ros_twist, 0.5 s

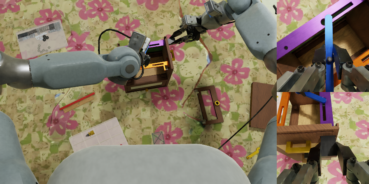R 561 -138 243, -11 70 -71, 99 15 0, 24. L 498 -19 249, 45 -21 -87, -43 -90 -1, 12. Camera 97 6 1200, 26 0 -97, -2 -100 0

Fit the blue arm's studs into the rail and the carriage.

right_twist: {linear: {x: 0.000, y: 0.000, z: 0.000}, angular: {x: 0.00, y: 0.00, z: 0.00}}
right_gripper: {position: 0.017}
left_twist: {linear: {x: 0.004, y: -0.016, z: 0.000}, angular: {x: 0.03, y: 0.01, z: -0.08}}
left_gripper: {position: 0.000}
